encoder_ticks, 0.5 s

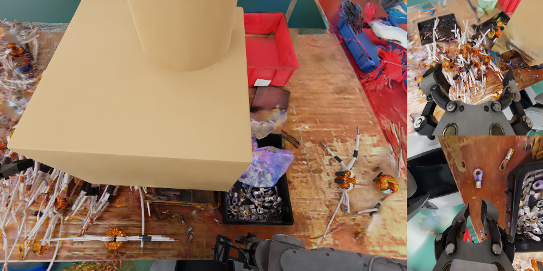R joints -55 -34 0 -127 -60 6 60, 130 -108 51, 3 25 -97, 97 -23 -3, 26. L joints 103 -54 -145 -120 11 -32 -80, 351 447 393, 75 -31 -59, -37 -93 2, 121. Camera 197 24 802, 42 -1 -91, 0 -100 1
1419,1658,2045,602,1362,2117,2736,26,3215,1432,400,679,2175,1689,1137,121

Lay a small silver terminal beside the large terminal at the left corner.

1420,1454,2068,683,1372,2175,2847,26,3215,1432,400,679,2175,1689,1137,121
